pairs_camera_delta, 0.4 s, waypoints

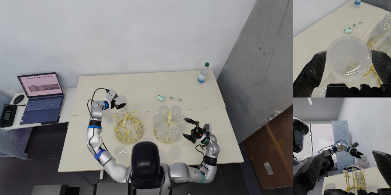R 196 150 847, -85 -44 -30, 18 -77 61, 82. L -158 18 1022, 65 -21 73, 67 61 -43, 71. Camera 1128, -3 -55 -83

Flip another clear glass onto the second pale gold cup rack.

R: position x=+0 y=+0 z=+0 | L: position x=+7 y=+36 z=+41 rotation rx=+1.8 ry=+3.7 rz=+8.3 grip=-16
